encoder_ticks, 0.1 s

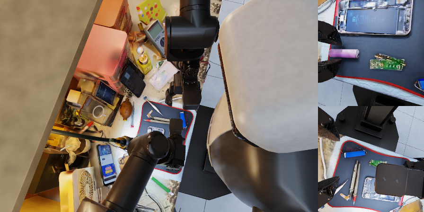R joints 82 -132 -50 -148 -57 51 1, 169 -100 122, -7 30 -95, 97 26 1, 75. L joints -69 26 -116 -113 116 68 59, 157 131 20, -2 17 -99, -99 -13 0, 28. Camera 207 107 884, 6 -23 -97, -97 -25 0
2981,552,1479,359,1398,2626,2056,75,1261,2339,728,762,3366,2821,2719,28

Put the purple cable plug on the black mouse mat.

2981,552,1479,359,1398,2626,2056,75,1261,2339,728,762,3366,2821,2719,29
